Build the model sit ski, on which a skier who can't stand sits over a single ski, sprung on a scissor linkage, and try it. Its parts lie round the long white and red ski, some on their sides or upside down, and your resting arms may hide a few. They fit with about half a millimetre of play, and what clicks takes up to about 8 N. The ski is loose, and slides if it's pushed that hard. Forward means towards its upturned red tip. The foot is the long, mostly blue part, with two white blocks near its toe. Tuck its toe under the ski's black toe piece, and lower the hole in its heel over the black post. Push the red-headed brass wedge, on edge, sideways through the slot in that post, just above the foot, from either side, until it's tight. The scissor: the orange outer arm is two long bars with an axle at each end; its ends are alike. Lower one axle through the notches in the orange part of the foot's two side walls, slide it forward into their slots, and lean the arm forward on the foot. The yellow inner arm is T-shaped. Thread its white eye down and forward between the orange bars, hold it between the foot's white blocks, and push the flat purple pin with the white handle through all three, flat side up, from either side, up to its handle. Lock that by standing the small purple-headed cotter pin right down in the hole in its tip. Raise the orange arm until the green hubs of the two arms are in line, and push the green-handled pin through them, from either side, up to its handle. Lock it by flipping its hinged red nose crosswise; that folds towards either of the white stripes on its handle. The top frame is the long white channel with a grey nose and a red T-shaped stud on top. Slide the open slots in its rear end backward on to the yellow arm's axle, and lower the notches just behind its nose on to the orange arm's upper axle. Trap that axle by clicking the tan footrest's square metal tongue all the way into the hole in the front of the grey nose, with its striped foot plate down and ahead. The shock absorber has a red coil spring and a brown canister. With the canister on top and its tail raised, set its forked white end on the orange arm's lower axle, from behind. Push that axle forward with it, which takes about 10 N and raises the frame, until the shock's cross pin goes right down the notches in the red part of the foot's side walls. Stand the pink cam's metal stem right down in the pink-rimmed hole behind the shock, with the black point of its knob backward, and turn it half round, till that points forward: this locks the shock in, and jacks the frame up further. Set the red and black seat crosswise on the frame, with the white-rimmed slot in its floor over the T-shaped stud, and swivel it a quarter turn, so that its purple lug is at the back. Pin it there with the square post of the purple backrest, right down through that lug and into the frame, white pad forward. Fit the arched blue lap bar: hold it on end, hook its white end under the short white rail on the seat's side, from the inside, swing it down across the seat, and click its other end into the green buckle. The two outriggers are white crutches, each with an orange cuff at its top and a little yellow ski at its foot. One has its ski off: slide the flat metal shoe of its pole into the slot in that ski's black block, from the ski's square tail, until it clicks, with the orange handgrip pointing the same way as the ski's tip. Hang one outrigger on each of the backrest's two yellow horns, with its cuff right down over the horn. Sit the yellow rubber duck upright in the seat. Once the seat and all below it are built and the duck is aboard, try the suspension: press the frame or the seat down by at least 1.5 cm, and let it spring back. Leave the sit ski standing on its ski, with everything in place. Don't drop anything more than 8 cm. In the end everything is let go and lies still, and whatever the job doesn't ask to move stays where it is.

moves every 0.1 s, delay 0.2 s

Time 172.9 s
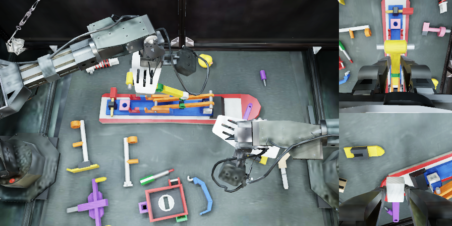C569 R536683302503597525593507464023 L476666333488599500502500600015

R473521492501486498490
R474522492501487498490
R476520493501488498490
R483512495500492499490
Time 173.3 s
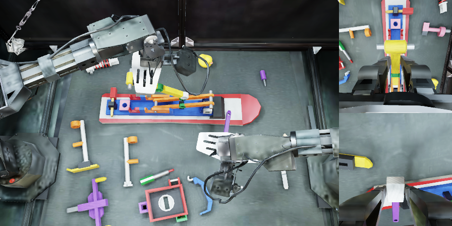C569 R528692299502596527598503481023 L476666333488599500502500600015

R486510496500494500490
R487509498500494500490
R487509497500494500490
R489506497500495500490
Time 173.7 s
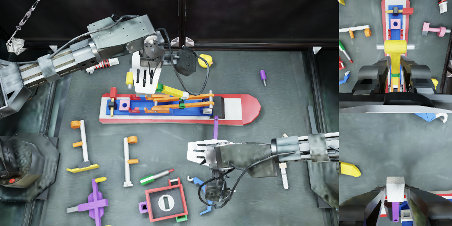C569 R523698297502596527600501490023 L476666333488599500502500600015

R492504500500497501490
R494503502
R494503504500498501490
R496502505
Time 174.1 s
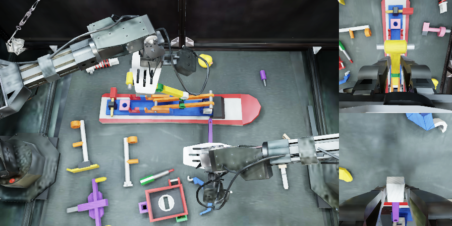C569 R521701297501596527600500495023 L476666333488599500502500600015

R497500507
R498500509
R498499508
R500498506
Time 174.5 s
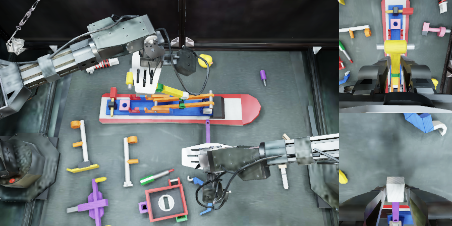C569 R520703297501596527600500497023 L476666333488599500502500600015

R500498504
R500497503
R500497503
R500497504
R500497504
R501498504
R500497504
R501498503
R501498504
R500498503
R500497503
R500497502
R500497502
R500497502
R500497502
R500497502
R500498501
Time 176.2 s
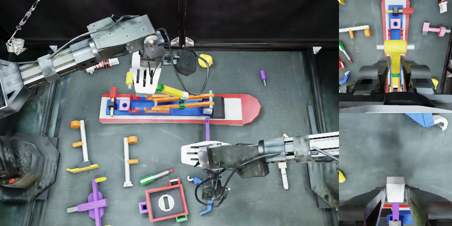C569 R520703299501596527600500497023 L476666333488599500502500600015

R499498501
hold
R499498500
R500498500
L499500500500500501490
R499498500
R499498500 L502503500
R499497500 L506507500
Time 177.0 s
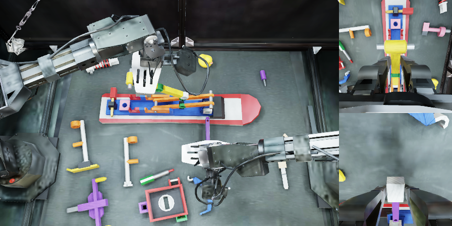C569 R520703299501596527600500496023 L476666333487599500502500600015

R499497500 L509509500
R500498500 L510509500
R500498500 L510508500
R499498500 L510509500
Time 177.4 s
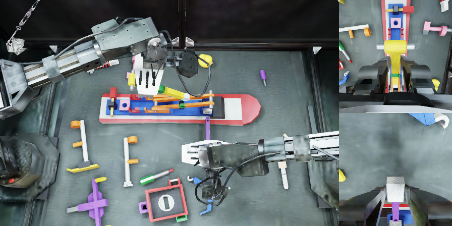C569 R520703299501596527600500496023 L478668333487599500502500600015

L510509500
R499498500 L510509500
L510509500500499499490
R499498500 L510509500
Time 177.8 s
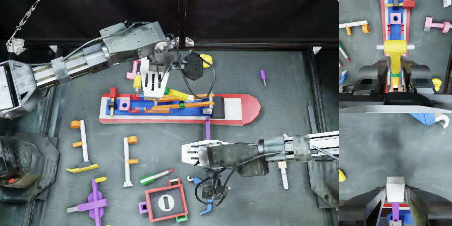C569 R520703299501596527600500496023 L481672333486599500502500600015

R499498500 L510508500
R499497500 L511509500
R499498500 L510510499500500497490
L509511499500500495490
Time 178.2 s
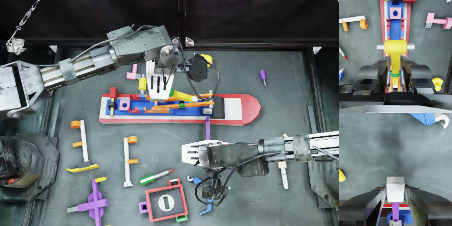C569 R520703299501596527600500496023 L484675333487599500502500600015

R499498500 L506512500500500495490
R499498500 L505513499500500495490
L504512499500500495490
R499498500 L504511498500500495490
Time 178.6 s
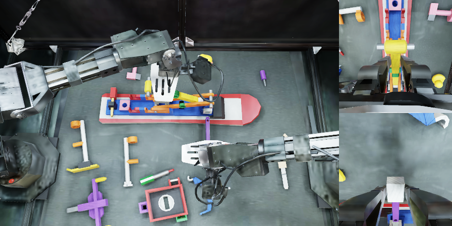C569 R520703299501596527600500496023 L487679333493600501502500600015

R499498500 L504510499500500494490
L504509500500500494490
L501503500500500495490
L500502500500500496490
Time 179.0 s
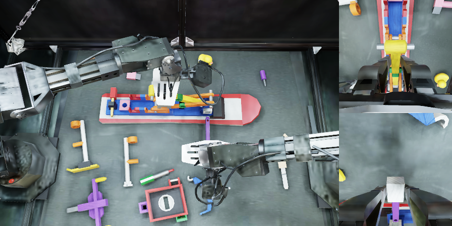C569 R520703299501596527600500496023 L489685333499600501502499600015

L501502499500500496490
L502502500500500496490
L501503500499500496490
L501503500499500496490
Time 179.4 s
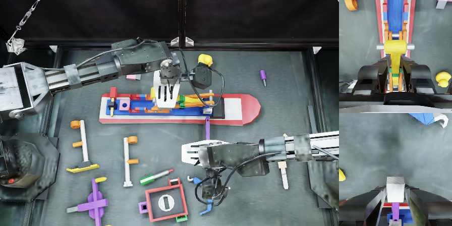C569 R520703299501596527600500496023 L491687333502600501502499600015

L501503500500500496490
L500501500500500497490
L499498500
L497497500
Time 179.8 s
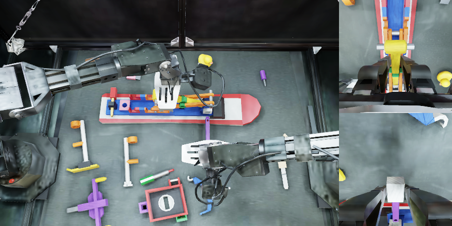C569 R520703299501596527600500496023 L492690333506600500502500600015

L497496499
L497496500
L497496500
L497496499
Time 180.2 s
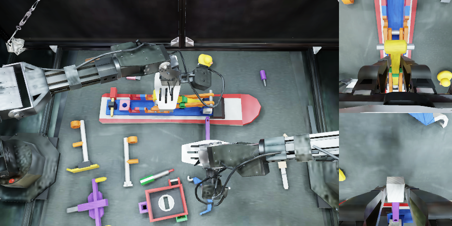C569 R520703299501596527600500496023 L492690333506600500502500600015

L497496500
L497496500
L497496500
L497496500
L497496500
L498497500
L499497500
L499498500
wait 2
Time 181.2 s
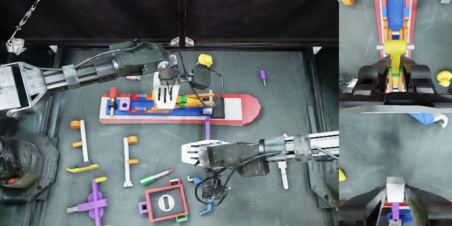C569 R520703299501596527600500496023 L491689333507600500501500600015

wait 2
R500500501499500499490
R502500502497500498490
R502500505498501498490
R502501506
R502502506
R502503506
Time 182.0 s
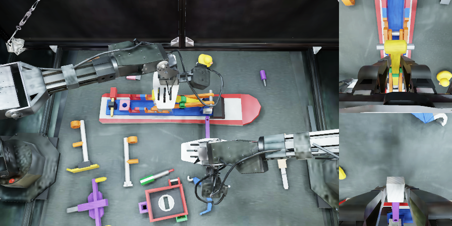C569 R520702300502597525600499496023 L491689333507600500501500600015

R501503504
R501503503
R501503502
R501503501
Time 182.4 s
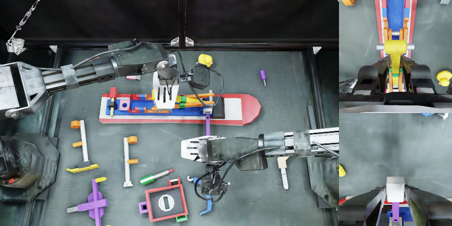C569 R520702301502597525600499496023 L491689333507600500501500600015

R501503502
R501503501
R502503501
R502503501
R501503501
R501503502
R501503501
R502503502
R502503501
R501503501
R501503501
R502503500
R501503500
R501503501
R501503500
R501502501
R501503501
R501503501
R502504501
R503505502500500498490
R503504501
R503504501
R502503500
R502503500
R502503500
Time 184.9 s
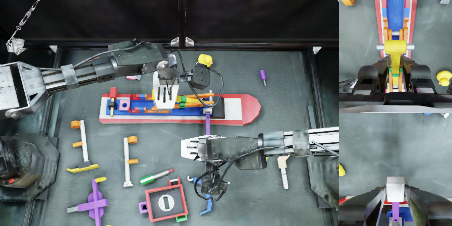C569 R520703301502597525600499496023 L491689333507600500502500600015

R502503500
hold
R501502500
R501501500
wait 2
R501500501500500499490
R500499503500500498490
R500499504
R500499505
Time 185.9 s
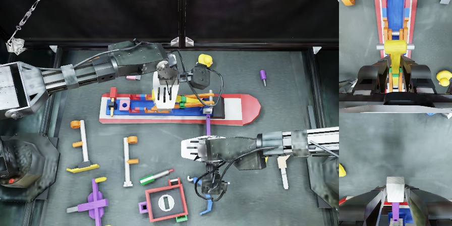C569 R521703302504597525600497496023 L491689333507600500502500600015

R500500505
R500500505
R499499506
R499499507
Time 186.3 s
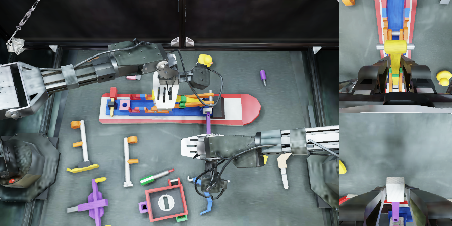C569 R521703303505597525600496496023 L491689333507600500502500600015

R500500507
R499500506
R499500507
R499499507
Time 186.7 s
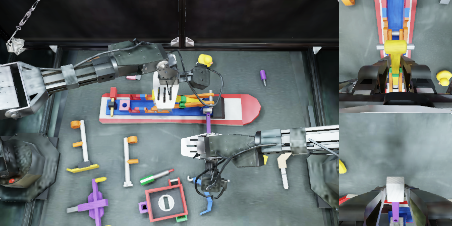C569 R521703303505597525600496496023 L491689333507600500502500600015

R499499506
R500500506
R499500506
R500500506
R500499506
R500500505
R499499506
R500500505
R500500505
R500500505
R500500505
R500500505
R500500506
R500500506
R501500505
R500500505
R500500503
R500500500
R500500499
R500500496
R500500494
R500500491
R500500489
R500500487
R500500490
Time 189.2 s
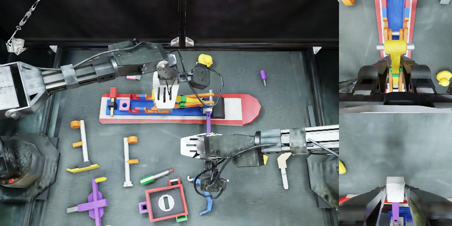C569 R521703302505597525600496495023 L491689333507600500501500600015

R501500492
R500500494
R500500494
R501500494
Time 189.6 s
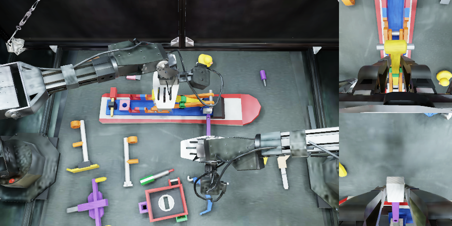C569 R521703301505597525600496495023 L491689333507600500501500600015

R501500494
R501500494
R500500494
R501500494
R500500495
R501500498
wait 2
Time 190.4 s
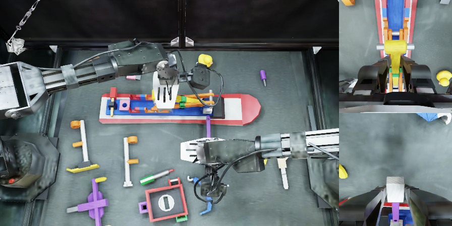C569 R521703300505597525600496496023 L491689333507600500501500600015

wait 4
R500499501499499499490
R500497503
R500497506
R498497507
R497497507
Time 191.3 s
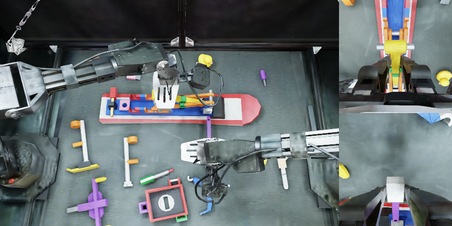C569 R521703300506597525600494497023 L491689333507600500501500600015

R497497506
R497497504
R497498504
R497498504
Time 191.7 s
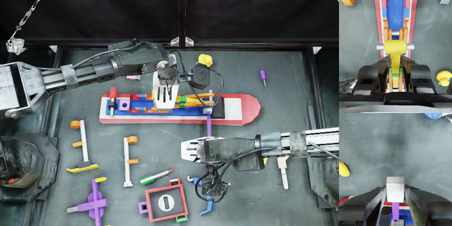C569 R521703301506597525600494497023 L491689333507600500501500600015

R497498504
R497498504
R497498504
R498498503
R499499502
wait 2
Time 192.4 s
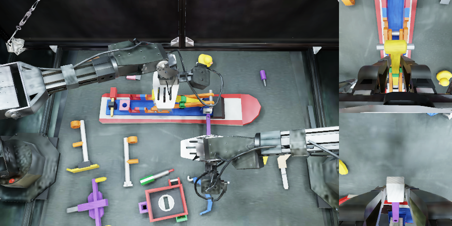C569 R521702302506597525600495497023 L491689333507600500501500600015

hold
R499499501
R499499502500500499490
R500499504
R501500505
R501502505
R501502505
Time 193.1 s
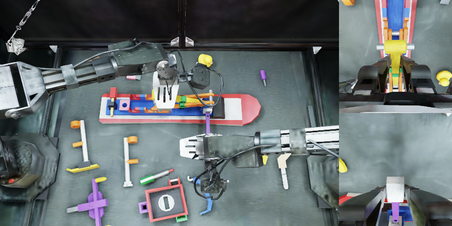C569 R520702303506597525600495497023 L491689333507600500501500600015

R500502505
R501502505
R500502504
R500502503
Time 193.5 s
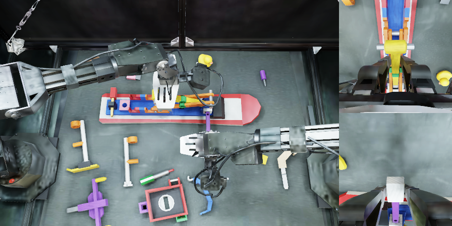C569 R521702304506597524600495497023 L491689333507600500501500600015

R500502502
R500502502
R501502502
R501502502
R500502502
R500502502
R500502502
R500502502
R500501502
R500502502
hold
R501502501
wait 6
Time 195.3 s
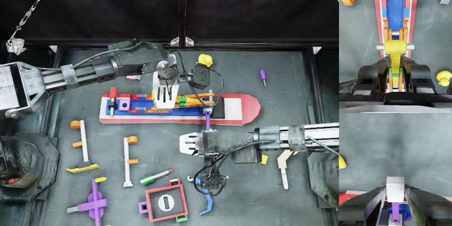C569 R521702305506597524600494497023 L491689333507600500501500600015

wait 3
R501501502500500500506 L500500500500500500506
R501501505
R501501507
R501501509501500500500
R502501511
R502501513502501499500
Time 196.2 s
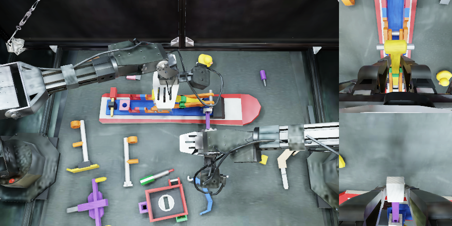C569 R520702305506597524600495497024 L491689333507600500502500600015

R502501515
R502501517
R502500519
R502500520503501500500
R502499520503501500500
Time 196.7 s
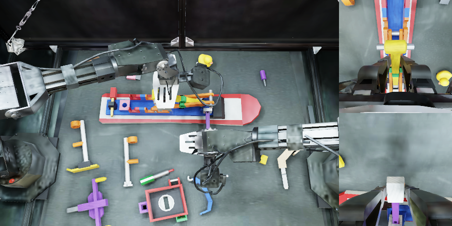C569 R521703305507597524600494497024 L491689333507600500502500600015

R502499519
R502498518
R502498517
R502498517
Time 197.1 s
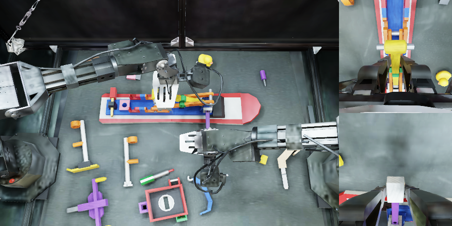C569 R521703306507597525600494498024 L491689333507600500501500600015

R502498518
R502498517
R502498517
R502498517
R502498518
R502498518
R502498517
R502498517
R502498517 L500499499
R502498517
R502498517 L500498500
R502498517 L501497500
R502498517 L500497499
R502498517 L500496500
R503498518 L500496500
R502498517 L501496501
R503498517 L501496500
R502497518 L501496500
R502498517 L501496500
R502498517 L502496500
R502498518 L501497500
R502498518 L501496500
R502498518 L501497500
R502498517 L501497500
R502498518 L501498500
R502498517 L501497500
R503498518 L501497500
R502497517 L501497500
R502498517 L501498500
R502498518 L501498500
R502498517 L500498501
R503498517 L501497500
R503498518502502500500 L501498500
R502498518502502501500 L502497500
R502497517502502501500 L501497501
R503498517 L501497501
R502497517502502500500 L501498500
R503498517
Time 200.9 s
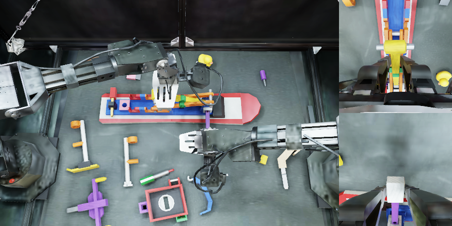C569 R521703306507597525600494498024 L491688333506600500501500600015

R503498517
R502498517
R502498517 L501497500
R502498517
R502498517 L501498500
R502498516
R502498515
R502498514
R502498514
R502498514
R502498514
R502498514
R502498514
R502498513
R502498514
R501498514
R502498514 L500500499
R502498514 L500501500
R502498514 L500502499
R502498513 L499503500
R502498513 L499503500
R502498513 L499504499
R502498513 L498505499
